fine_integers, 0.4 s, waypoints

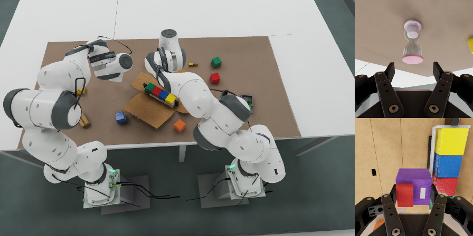R 500 12 114, 3 4 -100, -82 57 0, 58. L 589 358 124, 51 49 -71, -70 72 0, 68. Camera -234 -6 1111, 43 -3 -90, -5 -100 1
49995,1218,11394,-14381,27449,388,5824,58877,35821,12382,-8967,22158,3712,6829

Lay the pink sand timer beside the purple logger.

50018,1211,9635,-14393,27417,372,1775,59977,36543,10154,-9013,22169,3709,6796
